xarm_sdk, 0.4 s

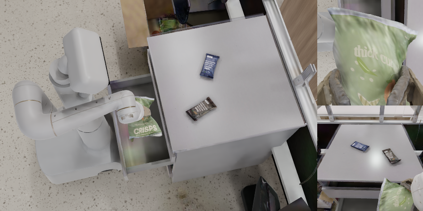R 247 -132 96, 15 17 -97, 99 -7 14, 94. Camera 216 -677 1769, 8 32 -94, 97 -23 0
arm.set_servo_cartesian([246.8, -132.2, 96.0, 172.1, -10.4, 87.4])
arm.set_gripper_position(472)

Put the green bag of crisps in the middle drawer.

arm.set_servo_cartesian([238.8, -131.3, 94.1, 172.1, -9.8, 88.4])
arm.set_gripper_position(458)
